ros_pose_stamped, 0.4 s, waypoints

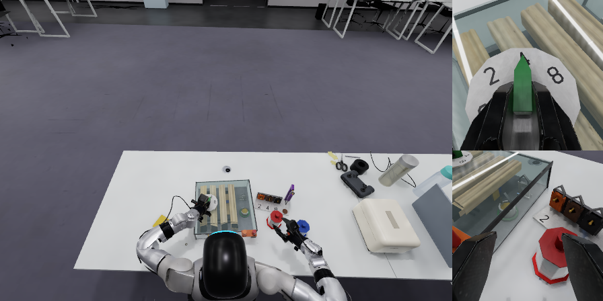R 213 -244 154, 78 48 -40, 52 -85 0, 49. L 348 73 97, 72 -38 -58, -47 -88 0, 12. Camera -108 13 1027, 65 -3 -76, -3 -100 2
right_pose: {position: {x: 0.2128, y: -0.2437, z: 0.1544}, orientation: {x: -0.804, y: -0.226, z: -0.529, w: 0.148}}
right_gripper: {position: 0.0494}
left_pose: {position: {x: 0.3478, y: 0.0733, z: 0.0967}, orientation: {x: 0.863, y: -0.214, z: 0.445, w: 0.110}}
left_gripper: {position: 0.0120}

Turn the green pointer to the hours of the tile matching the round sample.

right_pose: {position: {x: 0.2128, y: -0.2435, z: 0.1545}, orientation: {x: -0.804, y: -0.227, z: -0.529, w: 0.149}}
right_gripper: {position: 0.0504}
left_pose: {position: {x: 0.3472, y: 0.0723, z: 0.0966}, orientation: {x: 0.862, y: -0.217, z: 0.444, w: 0.111}}
left_gripper: {position: 0.0509}
